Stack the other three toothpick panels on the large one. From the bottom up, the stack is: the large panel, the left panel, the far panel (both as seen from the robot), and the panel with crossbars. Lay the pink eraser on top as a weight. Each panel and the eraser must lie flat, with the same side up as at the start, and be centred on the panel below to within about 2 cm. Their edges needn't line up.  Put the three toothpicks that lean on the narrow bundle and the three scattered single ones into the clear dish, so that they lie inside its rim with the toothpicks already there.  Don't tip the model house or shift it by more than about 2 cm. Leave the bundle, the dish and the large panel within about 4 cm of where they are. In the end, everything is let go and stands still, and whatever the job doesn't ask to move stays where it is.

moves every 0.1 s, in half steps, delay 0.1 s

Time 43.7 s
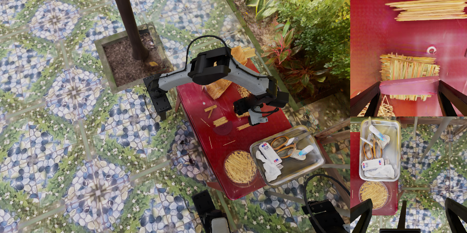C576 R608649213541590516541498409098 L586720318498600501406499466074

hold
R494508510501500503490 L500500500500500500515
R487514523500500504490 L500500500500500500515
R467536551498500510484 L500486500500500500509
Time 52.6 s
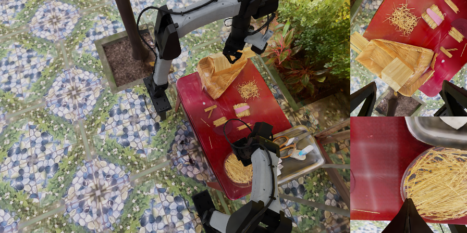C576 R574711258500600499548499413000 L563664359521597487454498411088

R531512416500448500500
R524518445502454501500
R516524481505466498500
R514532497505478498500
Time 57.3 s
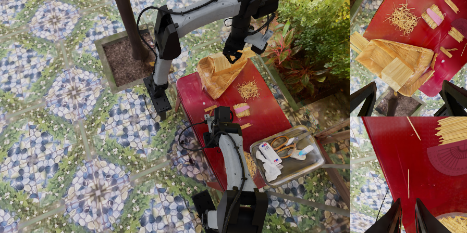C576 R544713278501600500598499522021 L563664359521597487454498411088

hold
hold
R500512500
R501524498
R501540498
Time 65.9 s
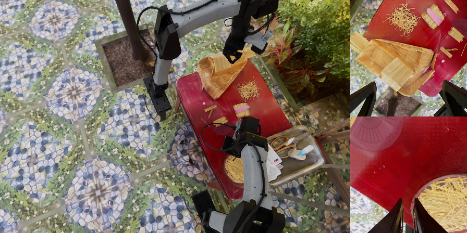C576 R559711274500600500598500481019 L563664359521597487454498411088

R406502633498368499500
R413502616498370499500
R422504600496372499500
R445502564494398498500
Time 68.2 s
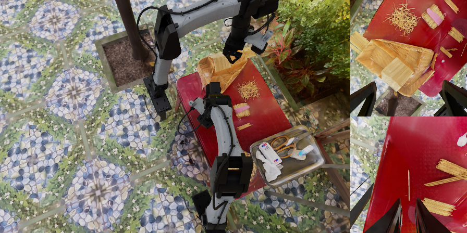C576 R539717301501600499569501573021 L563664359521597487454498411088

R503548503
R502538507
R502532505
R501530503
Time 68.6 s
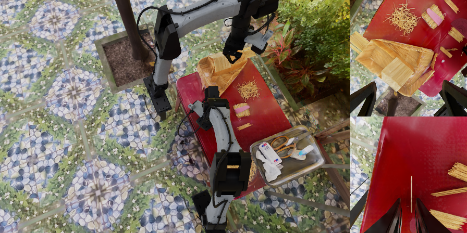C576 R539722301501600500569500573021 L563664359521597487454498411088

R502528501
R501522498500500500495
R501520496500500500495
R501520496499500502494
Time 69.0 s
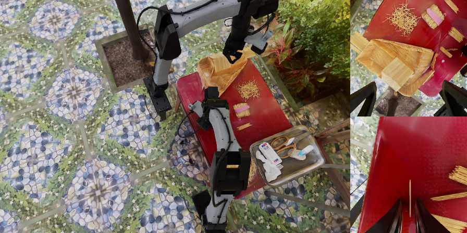C576 R539723301501600500569499573018 L563664359521597487454498411088

R500520496499500502494
R500520496499500502494
R498520493497500501495
R499520491497500501495
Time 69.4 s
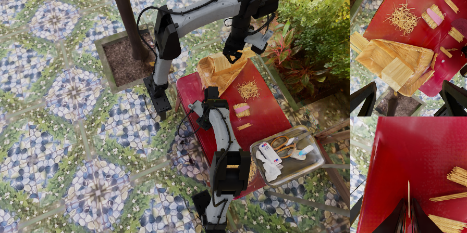C576 R539723302501600501569499573010 L563664359521597487454498411088

R499520491497500501495
R501520492496500500495
R501520492
R501520492
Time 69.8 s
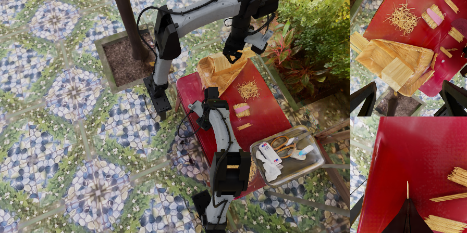C576 R539723301500600501568499573000 L563664359521597487454498411088

R501520492
R501520492
R500506496496500500507
R500494500
R500474500
R501452503
R499440487
R498430471
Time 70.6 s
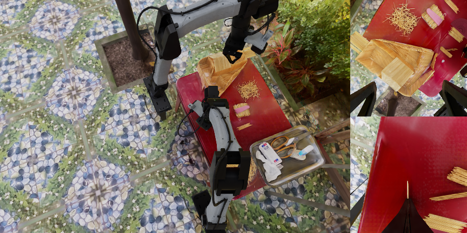C576 R539722302500600499568500573000 L563664359521597487454498411088

R498438471
R501440481
R500446496506500500500
R501456498506500500500
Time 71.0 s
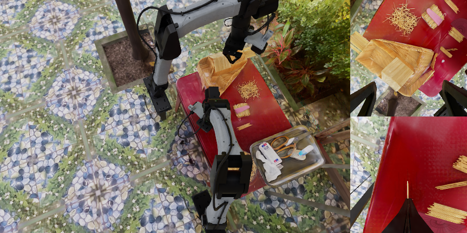C576 R539719298500600497568502573000 L563664359521597487454498411088

R499458497
R501458498506500500500
R500462500
R500472500
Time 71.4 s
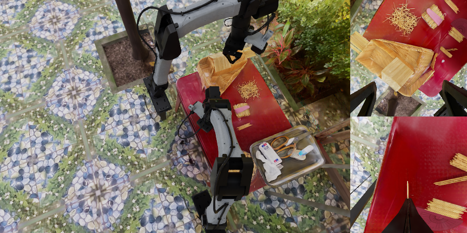C576 R539716298500600499568501573000 L563664359521597487454498411088

R499488502
hold
R499500504
R500500506
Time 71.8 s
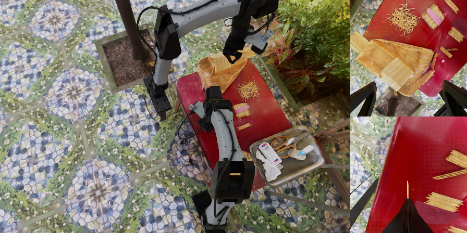C576 R539714297500600499568500573000 L563664359521597487454498411088

R500500506
R500500506
R500502504
R499502502
hold
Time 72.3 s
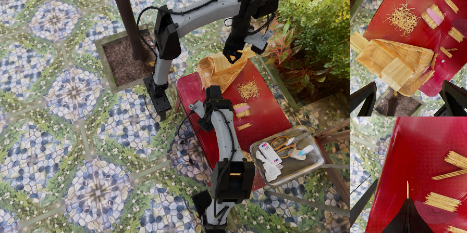C576 R539713298500600500568500573000 L563664359521597487454498411088

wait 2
R510500487500514500500
R521496474500528500500
R547490435500564500500
R572480404502596501500
R589474383503622499500
R596476383505636498500
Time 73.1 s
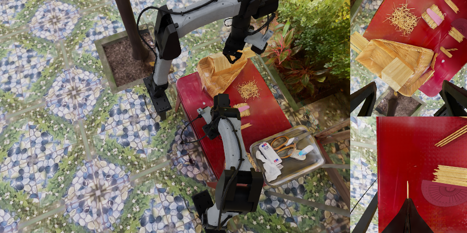C576 R549712283500600497590501543000 L563664359521597487454498411088

R594492382505642498500
R591504379503642497500
R586514381501640498500
R585518388501636496500
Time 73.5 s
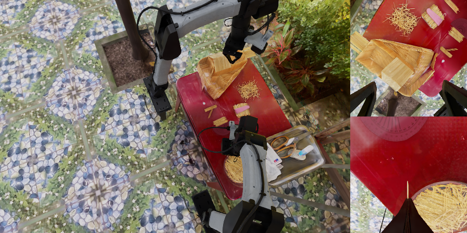C576 R563710265500600498598500481000 L563664359521597487454498411088

R565518416503608497500
R546516439503582497500
R525524469503548497500
R513532484501526496500
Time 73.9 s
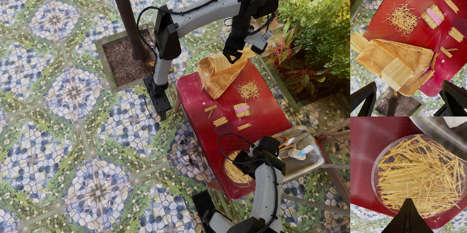C576 R574712250499600499573499431000 L563664359521597487454498411088

R506534491501512498500
R506532496501508498500
R505524498501506498500
R504520495
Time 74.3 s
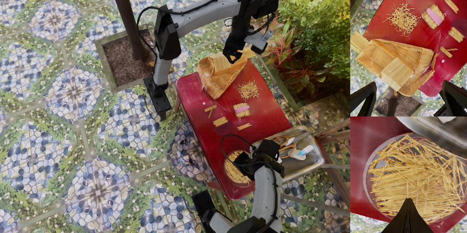C576 R575715250500600501570500429000 L563664359521597487454498411088

R501518492
R499516491496504500500
R498516488496504500500
R498516488496504500500
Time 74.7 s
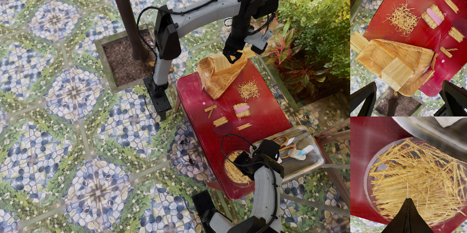C576 R575715250501600501570500429000 L563664359521597487454498411088

R500514489496504500500
R500508494
R503504499
hold
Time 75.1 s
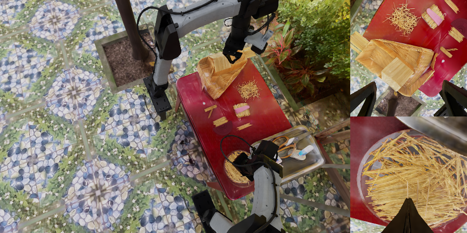C576 R575717249500600500569500428000 L563664359521597488454498411088

hold
hold
R499500497498500499515
R499500497498500499515
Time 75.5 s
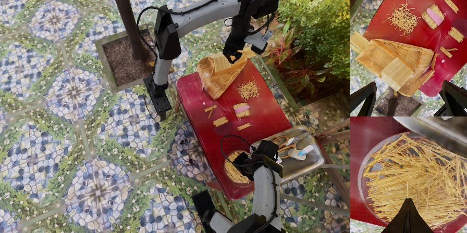C576 R575717250500600500569500427005 L563664359521597488454498411088

R499500497498500499510
hold
hold
hold
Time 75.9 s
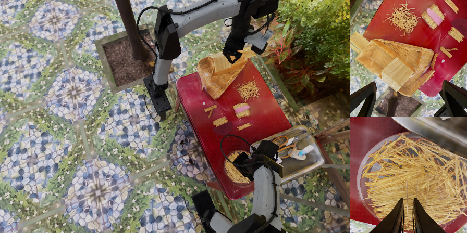C576 R575717249500600500569500427014 L563664359521597488454498411088

R499486497
R499474497
R499460502
R501448509
R485446550505494498500
R465452583505488498500
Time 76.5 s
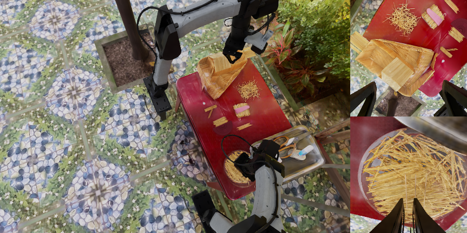C576 R574714249499600498568499427014 L563664359521597488454498411088

R442468623503480499505
R431488642499478502505
R426500649499478502505
R426500649499478502500
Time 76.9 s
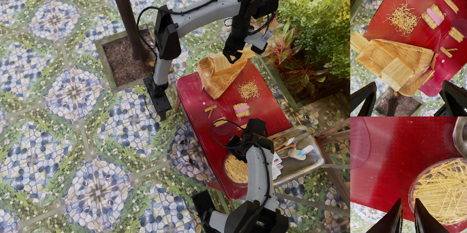C576 R564711272501600498579499439020 L563664359521597488454498411088

R428496650502476501505
R427496652502476501500
R432498634499476502500
R437498617497476501500
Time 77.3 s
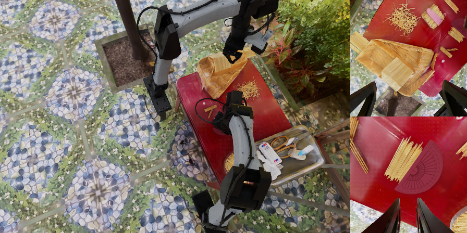C576 R553712296501600501587499450024 L563664359521597488454498411088

R453498576495480502500
R467496545493484502500
R483494510493490502500
R490494498493492502500
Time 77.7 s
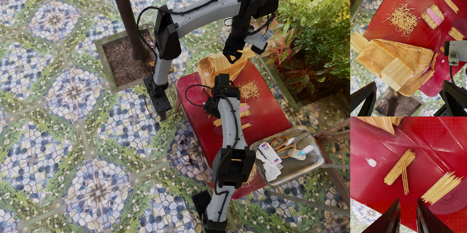C576 R546713312501600501591499458024 L563664359521597488454498411088

R492496493495494502500
R494494498497494501500
R495496502
R494496504
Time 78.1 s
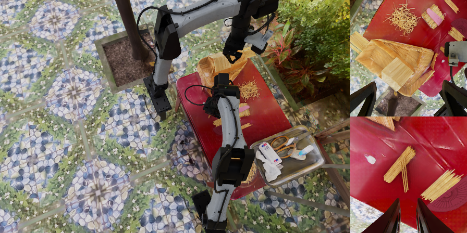C576 R546713310501600499591499459024 L563664359521597488454498411088

R494496504
R495498502
R496500500
hold
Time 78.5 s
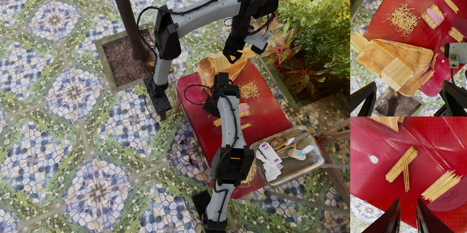C576 R546712311501600499592499460024 L563664359521597488454498411088

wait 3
R499512502502498501500
R500524500500494500500
R500542500500492500500
R501556498500492500500
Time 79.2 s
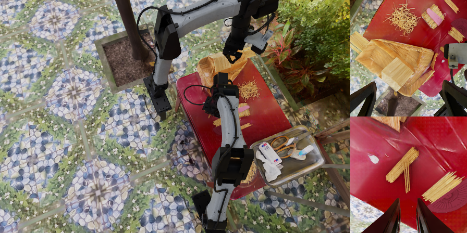C576 R546714311501600499592499462024 L563664359521597488454498411088

R498558499
R499552502
R500538506
R500532506
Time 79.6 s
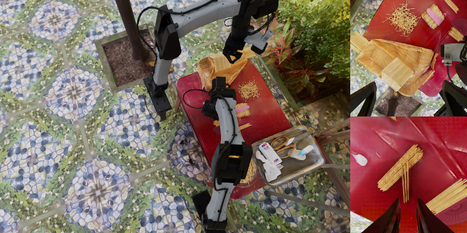C576 R546721310501600497593498464024 L563664359521597488454498411088

R500526504
R500526500
R501520498500500500495
R500518496500500500495
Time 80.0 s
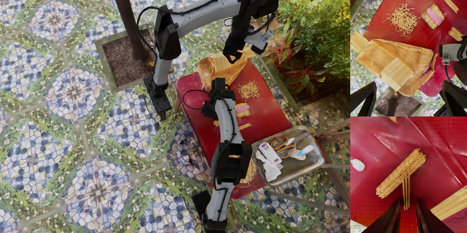C576 R546723310501600499593499465023 L563664359521597488454498411088

R500518496500500500494
R500518496500500500494
R500518494498500499494
R500518494498500499494
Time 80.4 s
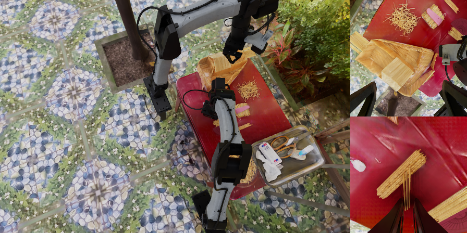C576 R546723311501600499594499465016 L563664359521597488454498411088

R500518494497500501495
R498518493497500501495
R498518493497500501495
R501518492497500501495
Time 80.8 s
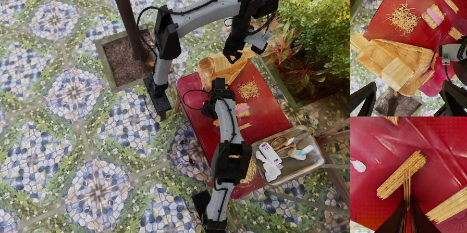C576 R546723311501600500594499465006 L563664359521597488454498411088

R499518491497500501495
R499518491497500501495
R499518491497500501495
R500508496496500500507
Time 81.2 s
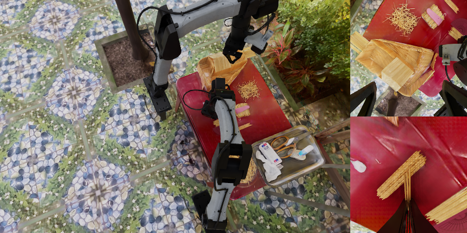C576 R546723311501600500594499465005 L563664359521597488454498411088

R500496500
R500474500
R501452503
R510442487
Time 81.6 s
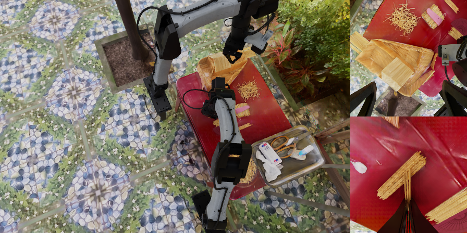C576 R546722311501600499594499465006 L563664359521597488454498411088

R520436471
R518448471
R514446480
R513448494509502499500
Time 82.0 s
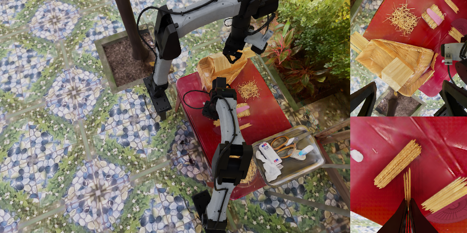C576 R546720308501600495594498466006 L563664359521597488454498411088

R510454497509502499500
R509456499507502498500
R509456504509502499500
R509460504509502499500
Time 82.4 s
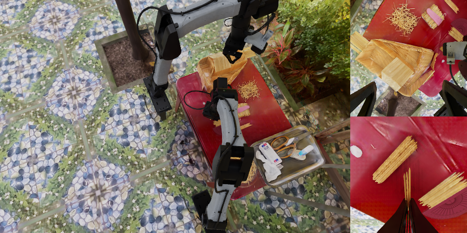C576 R547718307501600496594498466006 L563664359521597488454498411088

R507470503506502500500
R504486501
hold
R497506501
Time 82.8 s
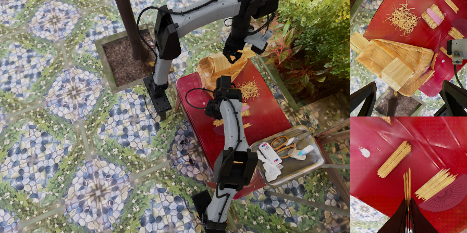C576 R548713308501600499594499465006 L563664359521597488454498411088

R499506502
R499506504
R499508502
R497508501
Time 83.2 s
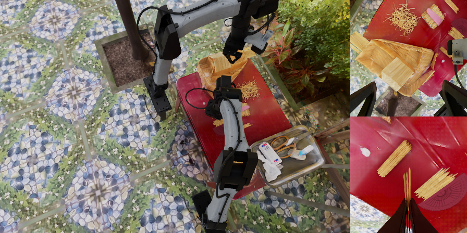C576 R548712308501600500594499465006 L563664359521597488454498411088

R498510499
R498510499
R500510500
R500510500
R505506483497504501500
R511500466497506501500
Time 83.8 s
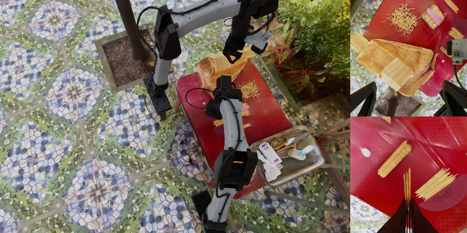C576 R548713308501600499594499465006 L563664359521597488454498411088

R529492421496518500500
R545470387500528500500
R560450369506536500500
R564446371512540498500
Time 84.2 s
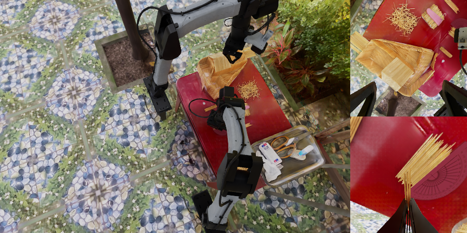C576 R553715289498599490590497456006 L563664359521597488454498411088

R562466372511540500500
R557486366506538500500
R554500364504538501500
R552506368504536501500
